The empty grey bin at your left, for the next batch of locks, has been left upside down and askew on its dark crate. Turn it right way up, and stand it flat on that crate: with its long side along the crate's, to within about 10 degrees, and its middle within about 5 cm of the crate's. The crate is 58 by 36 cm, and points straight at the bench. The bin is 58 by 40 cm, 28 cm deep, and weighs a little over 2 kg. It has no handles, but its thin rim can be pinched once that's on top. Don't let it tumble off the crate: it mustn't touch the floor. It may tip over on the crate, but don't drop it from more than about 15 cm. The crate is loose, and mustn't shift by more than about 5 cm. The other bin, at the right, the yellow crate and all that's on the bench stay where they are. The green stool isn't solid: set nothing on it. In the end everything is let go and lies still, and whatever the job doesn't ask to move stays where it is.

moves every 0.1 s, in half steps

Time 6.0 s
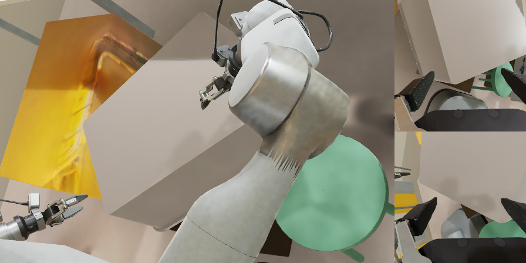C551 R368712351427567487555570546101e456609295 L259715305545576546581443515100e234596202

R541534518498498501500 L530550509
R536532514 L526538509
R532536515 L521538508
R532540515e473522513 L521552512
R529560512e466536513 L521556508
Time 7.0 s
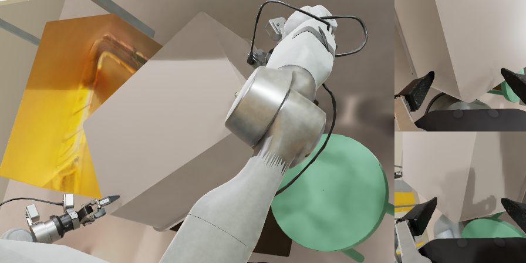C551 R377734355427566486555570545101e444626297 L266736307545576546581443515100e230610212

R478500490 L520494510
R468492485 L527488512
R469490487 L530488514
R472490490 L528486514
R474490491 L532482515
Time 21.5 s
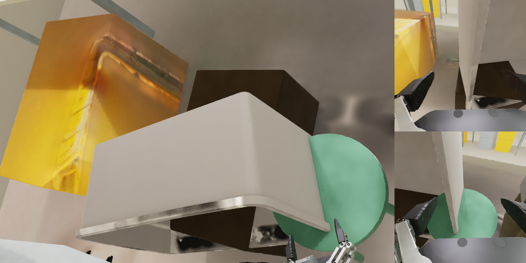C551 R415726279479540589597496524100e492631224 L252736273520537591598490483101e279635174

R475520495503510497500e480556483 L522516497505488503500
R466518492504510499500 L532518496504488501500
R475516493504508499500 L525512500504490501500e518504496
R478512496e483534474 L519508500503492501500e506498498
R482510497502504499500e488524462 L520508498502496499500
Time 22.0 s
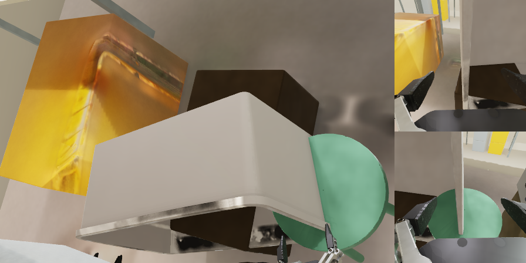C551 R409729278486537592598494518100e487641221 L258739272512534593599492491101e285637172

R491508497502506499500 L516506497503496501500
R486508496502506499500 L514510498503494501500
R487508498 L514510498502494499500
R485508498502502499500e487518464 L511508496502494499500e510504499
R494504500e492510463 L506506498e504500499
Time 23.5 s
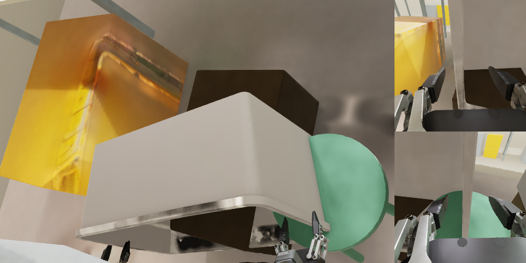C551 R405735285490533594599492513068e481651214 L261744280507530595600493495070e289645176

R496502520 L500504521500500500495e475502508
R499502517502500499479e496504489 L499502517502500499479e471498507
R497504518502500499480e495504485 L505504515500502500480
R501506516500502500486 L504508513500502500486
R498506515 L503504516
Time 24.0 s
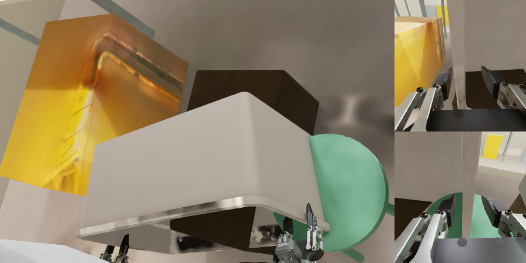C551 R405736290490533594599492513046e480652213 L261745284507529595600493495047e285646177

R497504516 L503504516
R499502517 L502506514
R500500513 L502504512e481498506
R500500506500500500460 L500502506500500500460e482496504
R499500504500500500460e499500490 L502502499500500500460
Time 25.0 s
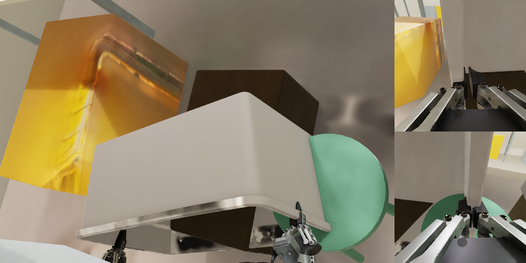C551 R403737293489533594599492514005e480653213 L262746287507529595600493495005e283647179

R506500500 L496500499
R506500500 L496502499
R506500500 L496502499
R506500500 L496500499
R506500500 L496500499
R506500500 L496502499
R507500502 L496500499
R506500500 L496500499
R502484520489500499496 L492484509487498500495
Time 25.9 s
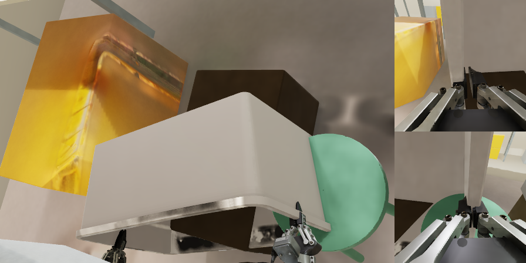C551 R403737293489534593599492514005e480652213 L262746287507530595600492495006e282645178

R500466540479500498496 L490464520477498499495
R495450552477498501496 L489448526475498500495
R492444553477498501496 L485442526477498501495e431408486
R489444558477498501496 L483444526475498501495e411402499
R490444562477498501496 L486446528475498501495
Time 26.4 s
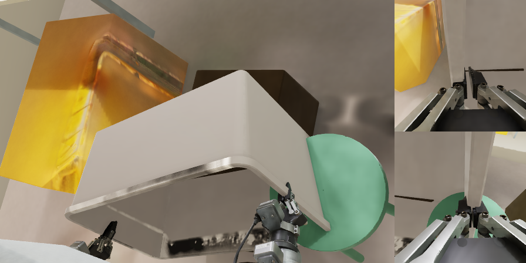C551 R401728303488556582598495518005e487642218 L261737293506552585599489499006e271627174

R493448569479496498496 L489448531477496501495
R490450574480496498496e507486521 L485450532477496501495e440434517
R493462557489496499496e502496512 L487462525486496502495e446450521
R493462559490496501496 L488462527488498502495
R492462568483496499496 L486460530481496500495
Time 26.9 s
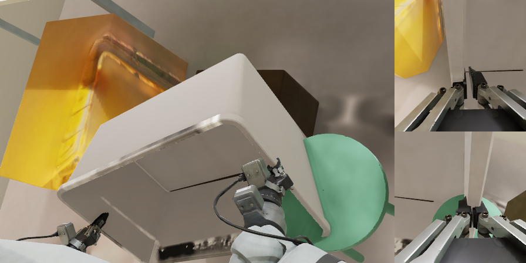C551 R399722315486570570598497522005e489638223 L260730297504566575599488505006e260615177

R493464559489498499496 L488464527486498502495
R493466563489496499496 L488466529488496502495
R491468572482494497496 L487466533481494500495
R495470563489496499496 L489470531488498502495
R496472566491498499496 L489470531490496501495
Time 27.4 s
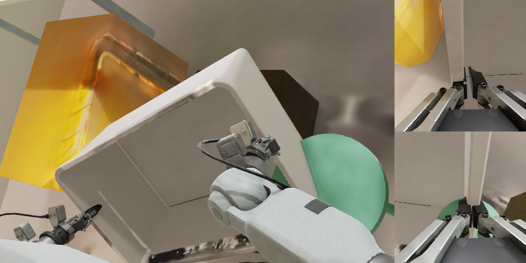C551 R397718327485581557596500527005e487640235 L258724302503578562599488510006e254612181

R492478574484496497496 L489474531483492499495
R496476566491496497496 L491476530488496502495
R497476570489496497496e487470578 L491474532487498500495e458496539
R494480575482496497496e479460601 L491476532482494497495e444492555
R494484586482494495496 L491480532481494500495
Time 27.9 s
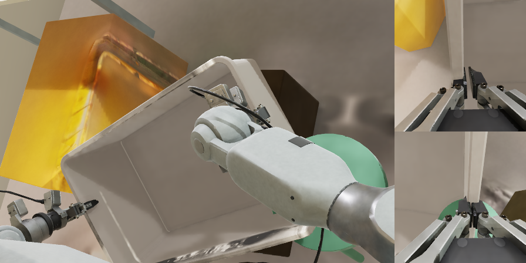C551 R393717338484591539595503532005e482637255 L257722305503589545597487519006e244612190

R497494576482496495496 L498488526481494500495
R499504570486496496496 L495496531487494498495e450494566
R498508568491496497496e463418589 L494502533491494499496e444478574
R496516566493498498496e457440576 L487512538492496502495
R492520568495500497497 L485516545494498502495
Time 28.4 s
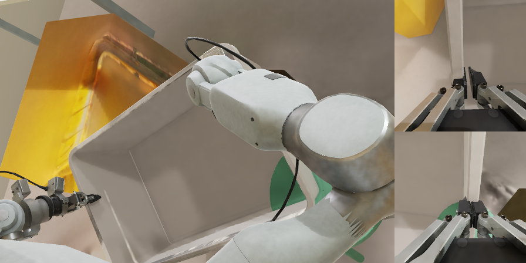C551 R391723352486596523593505536004e471620280 L256725309503595530596489527006e232612208

R490518574496502499497 L481518559496498501495e457492589
R487518579496502499497e436462564 L479518565496496501495e453478605
R497506558 L483510545
R495508558500502500497 L485512545498500501495
R490518568498504501497e437478547 L483518558497498499495e476482589
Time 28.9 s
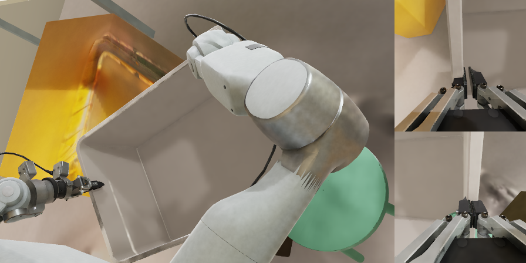C551 R388729363486597518593506536004e460615291 L254729319503597526595490529006e225611225

R496510554 L483512547e480474576
R498512553500502500497 L483514545501500502495
R492520561e439494534 L485520551498498501495
R497514551 L486514542
R501510542502504499497 L487510538
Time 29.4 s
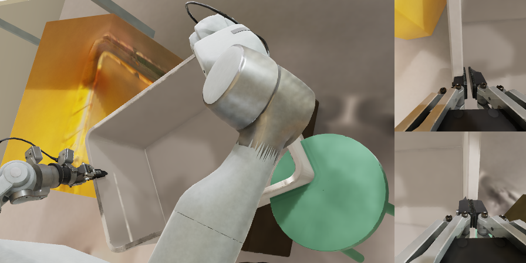C551 R385735374487598515593507535004e445613300 L251735329503597522595490530005e221607244

R499512542 L487512540e498484555
R499514542501504502497e459502517 L487512540e500482559
R502508533e468494512 L490506528
R503504529 L490506522501498502495
R500502527 L490506520
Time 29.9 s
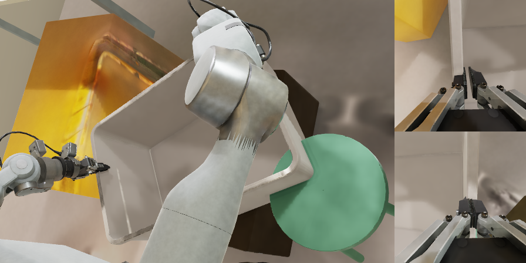C551 R383739379487598514594508534004e437614303 L250738335503598522595490531005e221604254

R500502527 L490506522
R500502527 L490504522
R501506523 L491504519
R504510518 L491506518
R504512513 L492504515
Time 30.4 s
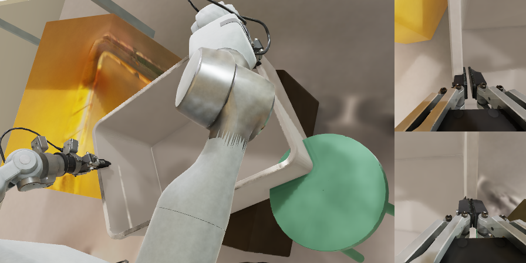C551 R382739384486598515594508534004e433615304 L249740338503597522595490531005e222603259

R506510506 L493502511
R500500500500500500496 L500500500
R500500500 L500500500
L500498500
hold
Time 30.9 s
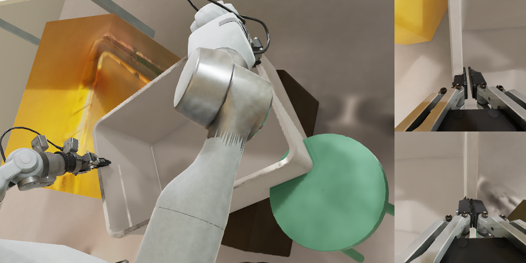C551 R382739384486598515594508534004e432615305 L249740339502597523595490531005e222603260

hold
R500502500500500500540 L500496500
R500502500500500500540 L500494500
R497472497502500499540 L500496500
R494442494504498501522 L501496502
R487432498506496505510e523440499 L501496504
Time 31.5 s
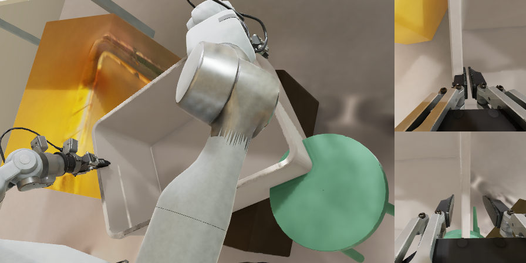C551 R384735384488598517594506534050e436611304 L248739338502597523595491531005e222603259

R485440480506496505500e532436494 L501496504
R492448454506496500500 L501498504
R491470459 L501498504
R482486449503496503489 L501498504
R484492436508498504489 L501498504
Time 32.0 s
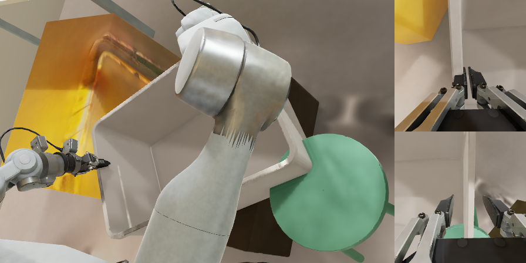C551 R384724378486597522593505535050e444600301 L248739338502597523595491531005e222603259

R485494419507496502492 L501498504
R484496442
R484498442501496504491
R491496438507498502491
R491500419507496502494
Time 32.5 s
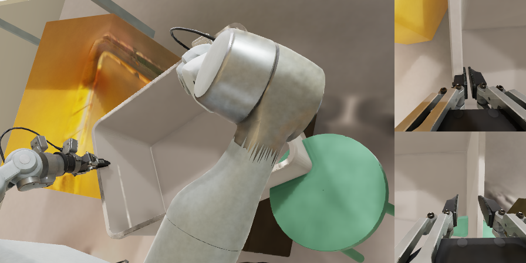C551 R383723363485595528593504536035e454596296 L248739338502597523595491531005e222603259

R485500438
R490500440503496501491
R490496436507498502491
R491498417505496503494e541516470
R489500438e531518478
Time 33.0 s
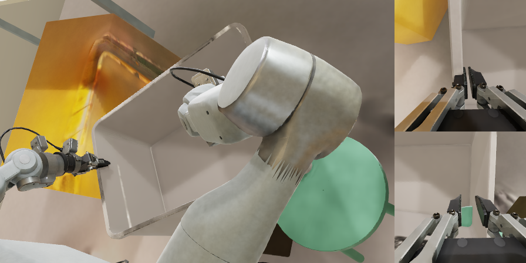C551 R383723345484593532592502538026e463597290 L248739338502597523595491531005e222603259

R483498440503498503492
R484494436507498502492
R486500414505496503494
R489502438e521518481
R489502438503498503491e523524480
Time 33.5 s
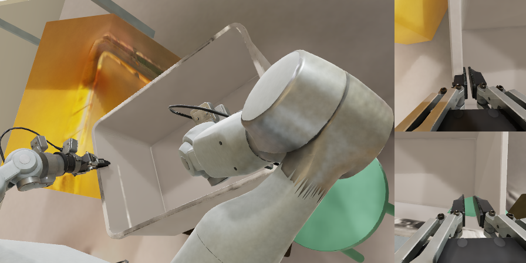C551 R382723332483592536592501539018e468599286 L248739338502597523595491531005e222603259

R488496435506498505492
R488500414503496503495
R491502438
R489504438503498501495e514528483
R492504435507498502495e519538479
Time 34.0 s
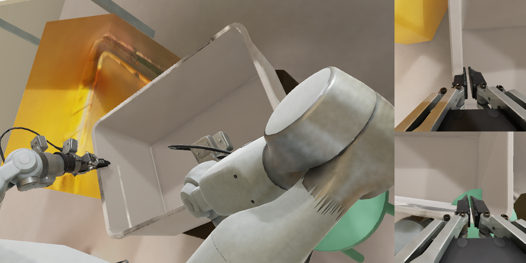C551 R381723318482588543591499540005e472605281 L248739338502597523595491531005e222603259

R486508421504496505500
R489530438505496503496
R492550454505498503500
R493570473503500501500
R498576492503500501500e488566495
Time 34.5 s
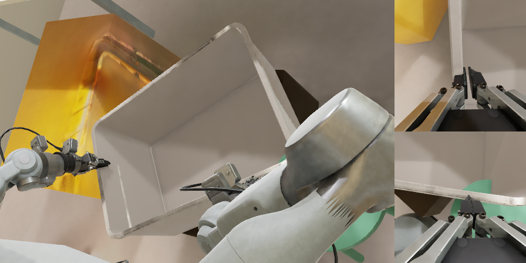C551 R380731307479586547591499542000e472615280 L248739338502597523595491531005e222603259

R498558501e493552492
R501528529500500500500 L500500487497494499496e499494498
R495502564503496501500 L502500474497490499496e498496486
R495494558 L500502475498494501496
R509494556504496501500e510492493 L506506454496486499495
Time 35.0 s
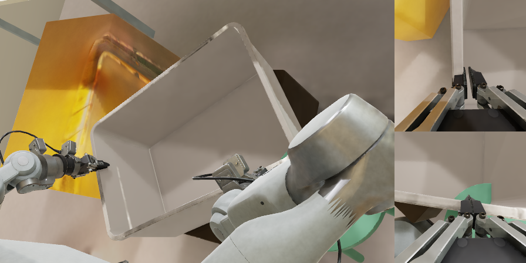C551 R380740314478586546590499545000e472619280 L248738336501597523592490537005e222603256

R514494565503494503500e517488486 L511504436493476498496
R523492585507496502500 L519506421492474496496
R520490590507494502500 L524504423492474496496
R514490586507494502500 L528504424492474496496
R513490588506494500500 L532506423492474494495
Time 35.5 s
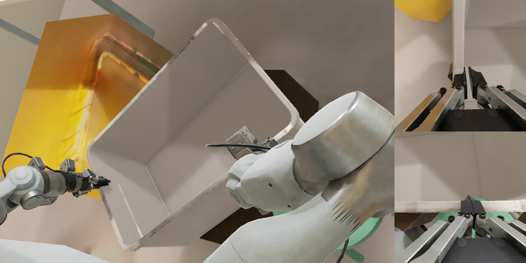C551 R385740331474584547587500550000e473616279 L252738321498598519580490559005e221605246

R504492587506494500500e497502503 L537506425492474494495
R501490590507494502500e495508504 L540506427492474496495
R496492587506494505500 L545504429492476496495e504516461
R495492585505494503500 L549504428492476494495e506520458
R495490556504496501500 L535504451494486495496
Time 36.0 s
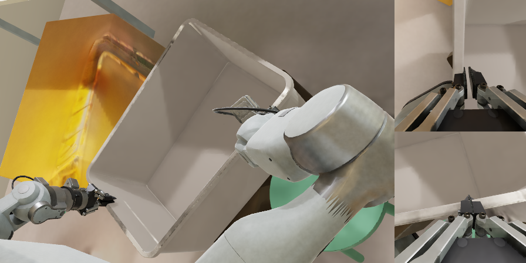C551 R386740349470583547584499555000e471616282 L260738307497599515564490576005e222607238

R493490557505496503500 L537504453494486495496
R485494566503492503500 L543504444494478495496
R488492554e488514508 L537506453494486494495
R486490555504496501500e486518509 L542506455494488494495
R477496562503494503500 L547504450494480495496
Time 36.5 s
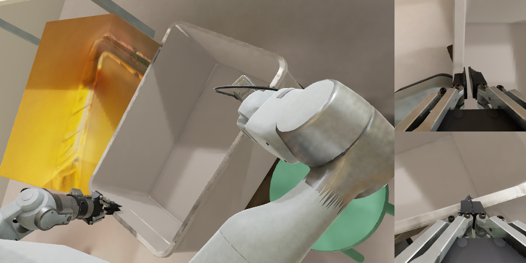C551 R385740361467582547581498559000e467618285 L267738301497599514550490586006e223609235

R480492550503496503500 L542504453494486495495
R480490550503498503500 L546504452494488494495e505518484
R478498549501496504500 L545504456494482494495
R476494550503496503500 L547506456494486494495
R479494540503496501500 L540504462494490495495
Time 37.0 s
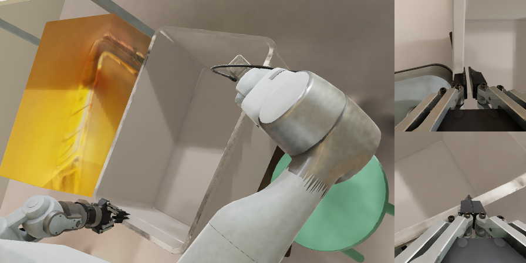C551 R382739373465581547579499561000e461619289 L275738294499599512537489592006e224614232

R479496532503496501500 L535504466494490495495
R478494530e485516507 L532504469494492495495
R480494523501496504500e490516503 L528502470494494495495
R481494519 L525504471495494497495e509520474
R482494516 L523504474497496497495e510524472
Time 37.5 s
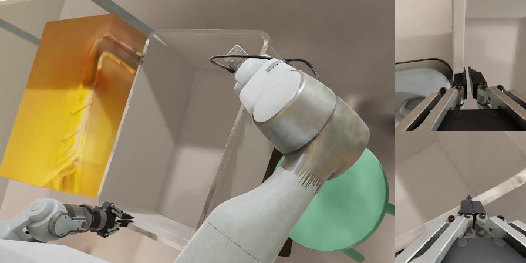C551 R380739378463580547578499563000e458622291 L280738292499599511530490595006e225617231

R481494514 L524502476497496497495
R480496515501498502500 L521502474495496497495
R479496513 L523504474495496497495
R482494508 L518504478e511520474
R484494503 L513504481e511514474
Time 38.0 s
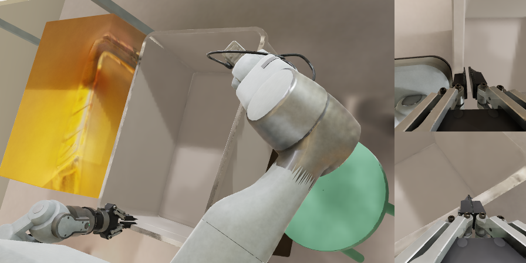C551 R379739382464580547577498563000e455622292 L282738290499599511525490596006e226621227

R485496500e503510495 L511504482
R485496500e503510495 L511504482
R487496498 L509504481
R487494498 L509504481
R487496498 L509504482
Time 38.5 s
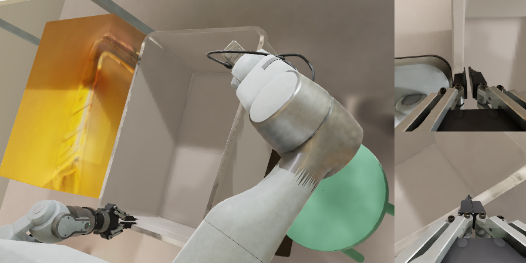C551 R378739382463580547577498563000e456623292 L283738290499599511525490596006e227622226

R489496499 L507502483
R494496500 L507502483
R496498499 L505504484
L505502488
L503502489
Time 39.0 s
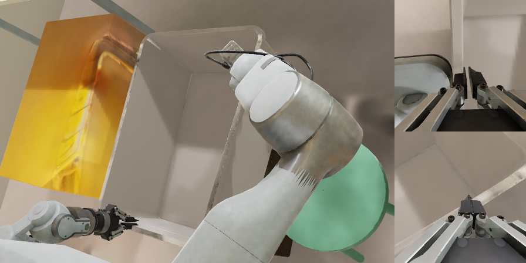C551 R377738382462580547577499564000e456623292 L284738289500599511526490596005e227622226

L501502491
L501502491
L500502494
L500502494
R513502496 L500502494497500499540
R525502492 L500502494497500499540
R544486488 L494476500501500502540
R558472484 L493450504503500501540e508486466
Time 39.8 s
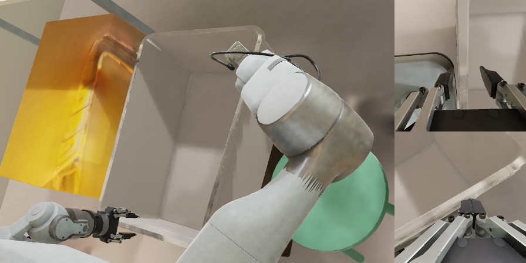C551 R381737379462580547577499564000e460621289 L284736287501600508526492596049e227620224

R562446485 L492426509502500499540e512480450
R561432481e563458455 L487416512502498499537
R555418483e562458451 L468420525504500501530
R548410487 L450430528503500501518
R524442497 L459460521503498503509
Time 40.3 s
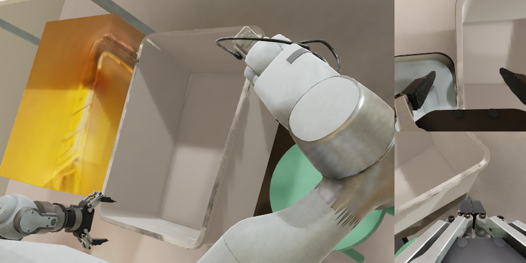C551 R395720375462580547577499564000e473612280 L278719289501600508526492596098e230615213

R509478501 L480484517
L497496505
R504502499 L497498505
R506502500 L497498505
R506502500 L497498505
R506502500 L497498505
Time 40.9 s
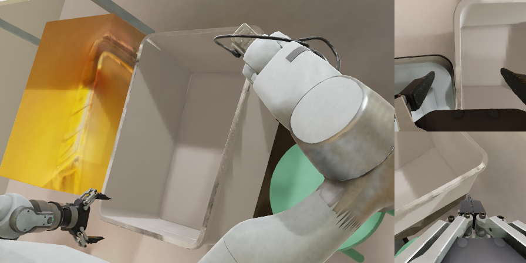C551 R395719375462580547577499564000e474610279 L277718290501600509525491596100e230614212

R504500501
hold
hold
hold
hold
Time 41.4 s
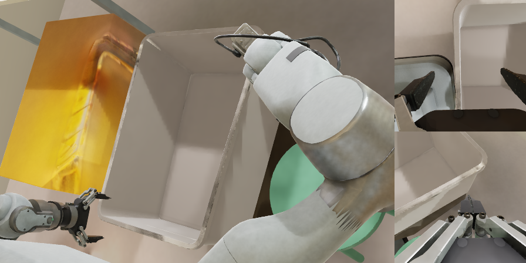C551 R395719375462580547577499564000e474610279 L277717291501600510526491596100e230614212

hold
hold
hold
hold
hold
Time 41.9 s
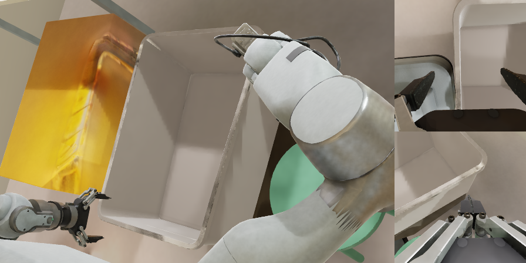C551 R395718375462580547577499564000e474610279 L277717291501600510526491596100e230614212

hold
hold
hold
hold
hold
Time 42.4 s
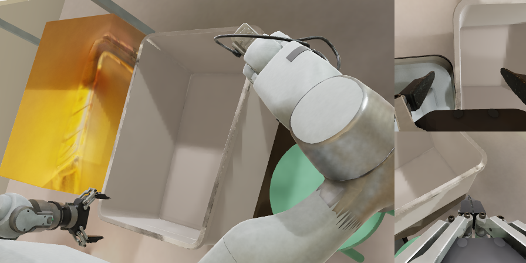C551 R395718375462580547577499564000e474610279 L277718291501600510525491596100e230614212

done
